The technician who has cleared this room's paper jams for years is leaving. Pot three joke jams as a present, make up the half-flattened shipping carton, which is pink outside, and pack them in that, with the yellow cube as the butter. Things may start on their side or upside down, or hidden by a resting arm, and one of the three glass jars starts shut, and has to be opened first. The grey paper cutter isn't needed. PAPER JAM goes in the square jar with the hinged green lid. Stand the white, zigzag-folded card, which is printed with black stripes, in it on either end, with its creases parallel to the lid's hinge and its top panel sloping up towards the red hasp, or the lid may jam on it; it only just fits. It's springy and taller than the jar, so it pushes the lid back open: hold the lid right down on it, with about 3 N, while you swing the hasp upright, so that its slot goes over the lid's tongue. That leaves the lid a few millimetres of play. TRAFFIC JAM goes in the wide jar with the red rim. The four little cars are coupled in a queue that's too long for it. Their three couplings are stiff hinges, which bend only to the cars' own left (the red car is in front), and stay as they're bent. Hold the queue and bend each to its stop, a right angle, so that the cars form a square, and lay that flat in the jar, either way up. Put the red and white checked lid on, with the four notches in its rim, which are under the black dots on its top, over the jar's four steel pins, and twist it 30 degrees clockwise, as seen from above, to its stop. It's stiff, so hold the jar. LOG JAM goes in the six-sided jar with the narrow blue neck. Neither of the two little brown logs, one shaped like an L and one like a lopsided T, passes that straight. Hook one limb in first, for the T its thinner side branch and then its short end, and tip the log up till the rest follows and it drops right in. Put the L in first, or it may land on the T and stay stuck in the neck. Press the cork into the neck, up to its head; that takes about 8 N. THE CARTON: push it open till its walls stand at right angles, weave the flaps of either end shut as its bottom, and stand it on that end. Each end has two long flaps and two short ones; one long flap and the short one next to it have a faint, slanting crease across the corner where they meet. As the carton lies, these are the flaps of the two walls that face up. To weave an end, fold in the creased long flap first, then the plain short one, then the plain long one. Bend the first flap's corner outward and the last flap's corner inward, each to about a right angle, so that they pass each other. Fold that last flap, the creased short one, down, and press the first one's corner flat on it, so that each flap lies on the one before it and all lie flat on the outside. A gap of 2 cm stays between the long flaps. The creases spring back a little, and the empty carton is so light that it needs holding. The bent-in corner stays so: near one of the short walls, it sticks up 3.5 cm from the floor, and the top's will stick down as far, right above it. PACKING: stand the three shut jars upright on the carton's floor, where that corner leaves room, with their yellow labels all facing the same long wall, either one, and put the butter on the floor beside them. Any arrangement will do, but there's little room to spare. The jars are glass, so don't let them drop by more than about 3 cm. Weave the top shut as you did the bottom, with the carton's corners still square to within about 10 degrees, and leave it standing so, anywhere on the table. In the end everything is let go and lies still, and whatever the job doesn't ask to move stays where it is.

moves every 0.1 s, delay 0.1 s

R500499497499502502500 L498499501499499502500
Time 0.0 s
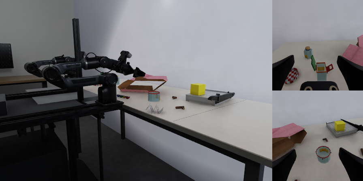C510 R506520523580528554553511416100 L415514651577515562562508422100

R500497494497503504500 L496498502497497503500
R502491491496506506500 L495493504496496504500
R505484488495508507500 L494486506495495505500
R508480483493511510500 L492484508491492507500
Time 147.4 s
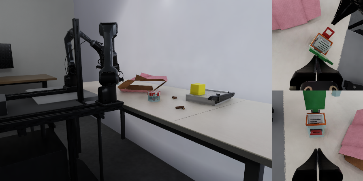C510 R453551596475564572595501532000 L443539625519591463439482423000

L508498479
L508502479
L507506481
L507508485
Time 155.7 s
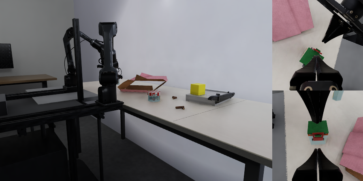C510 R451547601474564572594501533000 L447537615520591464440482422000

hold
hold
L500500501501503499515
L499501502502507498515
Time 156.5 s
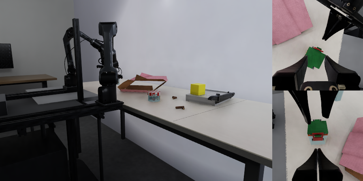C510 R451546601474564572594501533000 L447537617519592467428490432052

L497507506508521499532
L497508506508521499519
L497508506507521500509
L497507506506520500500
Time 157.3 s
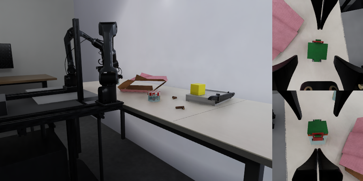C510 R451546601474564572594501533000 L446538620511596474408501462084

L499505499
L499504499
L499504499
L499504499
L499504499
L499504499
L499504500
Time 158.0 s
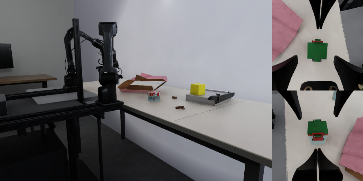C510 R451546601474564572594501533000 L446538620511596474407501463084

L499503500
L500502500
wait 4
L500509498
L500517496
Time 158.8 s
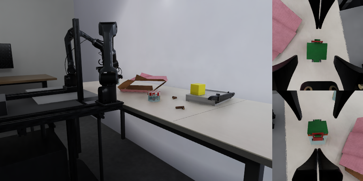C510 R451546601474564572594501533000 L446539620509596474407500464084

L501525494
L502527494
L502524493
L502517495
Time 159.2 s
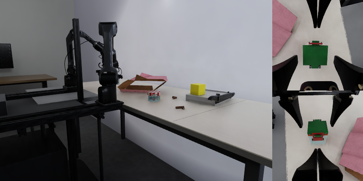C510 R451546601474564572594501533000 L446547618508596475406499465084

L502514495
L502512496
L501512496
L501511496
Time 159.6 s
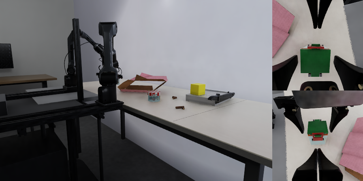C510 R451546601474564572594501533000 L446551617509596475406499465084

L501508497
L500507497
L500508497
L500509497
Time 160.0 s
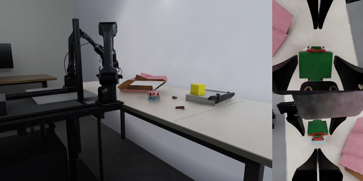C510 R451546601474564572594501533000 L447553617509596475406499465084

L500507498
L500504498
L500502498
L499502499
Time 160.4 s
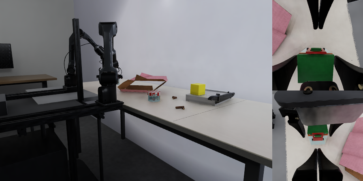C510 R451546601474564572594501533000 L447555616509596475406500466084

L499502499
hold
hold
hold
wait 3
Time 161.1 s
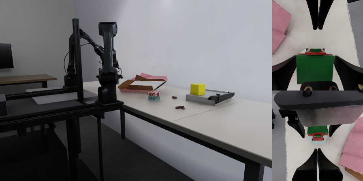C510 R451546601474564572594501533000 L447555616509596474406499465084

hold
hold
L500500500500501500494
L500500500500501500494
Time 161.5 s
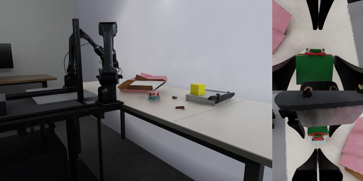C510 R451546601474564572594501533000 L447555616509596474406500465082

L500500500500500500488
L500499500500500500488
L500499500500500500488
L500500500500500501488
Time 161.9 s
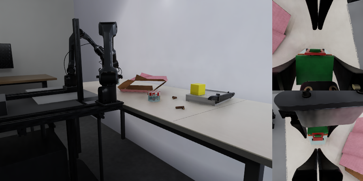C510 R451546601474564572594501533000 L447555616509596474406500465066

L500499500500500500488
L501499501500500500488
L501499501500500500488
L500499500500500500488
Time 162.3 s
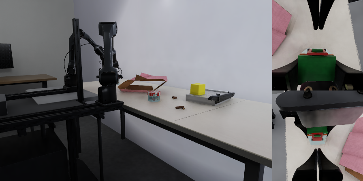C510 R451546601474564572594501533000 L447555616510596474406500465055

L500499500500500500494
L500499500500500500494
L500499500500500500494
L500499500500500500504
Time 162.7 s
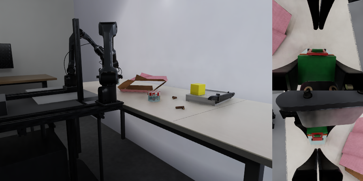C510 R451546601474564572594501533000 L447555616510596474406500465055

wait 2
L500493502500498500500
L499486503500497501500
L497485509501489501500
L496485515502483500500
L496487521503478500500
L493490523503475500500
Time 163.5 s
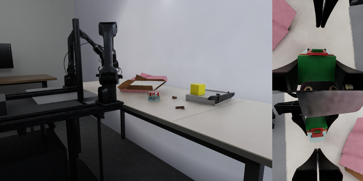C510 R451546601474564572594501533000 L445552619512597477413499451055

L493491524503474500500
L494492524503474500500
L495492524503475499500
L495493525504475499500
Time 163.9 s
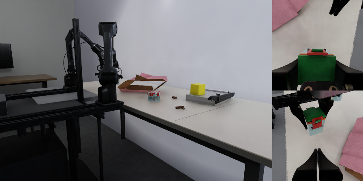C510 R451546601474564572594501533000 L441550625514597483430497429055

L495494525503474499500
L495494525503474499500
L496494525503474498500
L496495525503474498500
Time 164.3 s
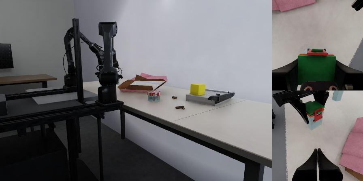C510 R451546601474564572594501533000 L438550632516598489452498412055

L496495525503474498500
L495496525503474498500
L495496526503474498500
L495496526503474498500
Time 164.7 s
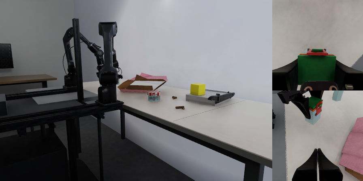C510 R451546601474564572594501533000 L434550638517598496479499402055

L496496526503475497500
L496496525503475497500
L496496525503475497500
L495496526503474497500
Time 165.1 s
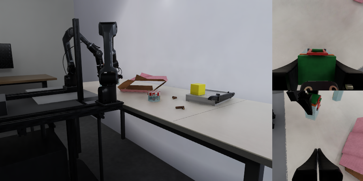C510 R451546601474564572594501533000 L431550644517599502508500400055

L495497526503474497500
L495497526503474497500
L495497526503475497500
L495497526503475497500
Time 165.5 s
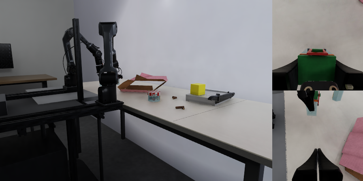C510 R451546601474564572594501533000 L428550651516598508536502407055

L495498526503475497500
L495499526503475496500
L495499527503475496500
L495499527503475496500
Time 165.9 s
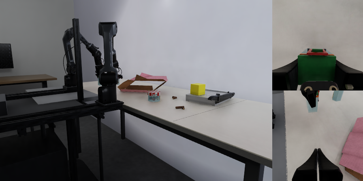C510 R451546601474564572594501533000 L425550657515598514560502420055

L494499527503475496500
L495498527503475496500
L496497528503475495500
L497496527504477495500
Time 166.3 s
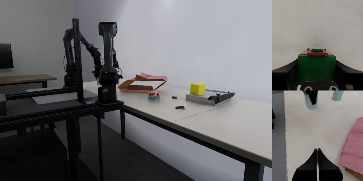C510 R451546601474564572594501533000 L421552662511598518580502441055

L500495523504483495500
L502498519504488496500
L503500517504491496500
L503502516504492496500
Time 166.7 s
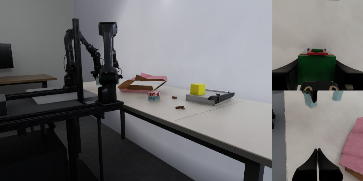C510 R451546601474564572594501533000 L420552666510597521589500455055

L503500514504495497500
L503502510503497498500
L502504508502499499500
L502506507
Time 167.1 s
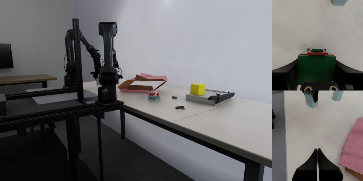C510 R451546601474564572594501533000 L420554668510597522591500459055

L502505506
L502502506503499498500
L502500506503499498500
L502499506
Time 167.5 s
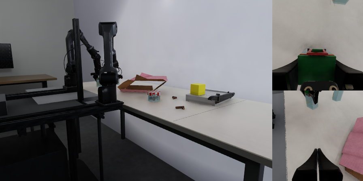C510 R451546601474564572594501533000 L420555668510597523591500460055

L502499505
L502498505
L502498505
L502499505
L502499505
L502498505
L502498505
L502498505
L502499505
L502499505
L502499504
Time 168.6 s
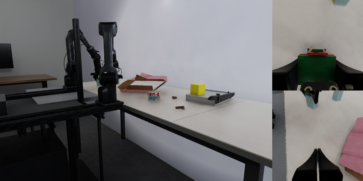C510 R451546601474564572594501533000 L420555669511597524591500460055

L501499504
L501499503
L501498503
L501498504
L501499504
L501499503
L501498504
L501498504
L501499503
L501499503501500499531
L501498504501500499531
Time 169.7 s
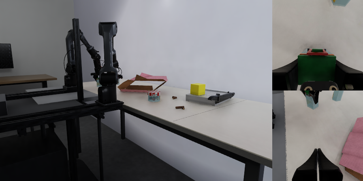C510 R451546601474564572594501533000 L420555669511597524591500460065

L501498503501501500519
L501499503
L501499503
L501499503
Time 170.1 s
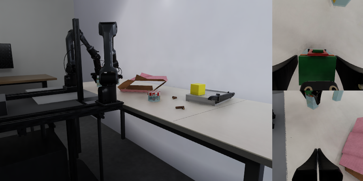C510 R451546601474564572594501533000 L420555669511596524591500460083

L501499503
L501499503
L501499503
L501499503
L501499502
L501499502
L501499502
L501499502
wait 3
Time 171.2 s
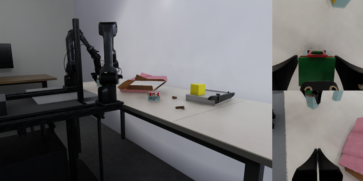C510 R451546601474564572594501533000 L421555669511596525591500459083

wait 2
L498492498
L497483495
L496471492
L495462490
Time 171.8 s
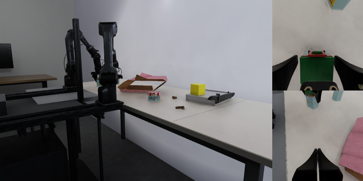C510 R451546601474564572594501533000 L420551670512596526591500458083

L499461494501506499495
L504463499502512498495
L513467509502518498492
L519469516501521499494
